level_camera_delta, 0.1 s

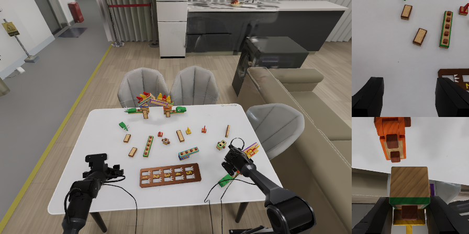R 354 743 416, 53 74 40, -53 -8 85, 31. L -294 673 324, -6 73 68, 100 1 8, 52. Camera 907, 0 72 69, 100 0 0

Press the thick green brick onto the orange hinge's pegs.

R512511491496500489469 L500500500500500500501
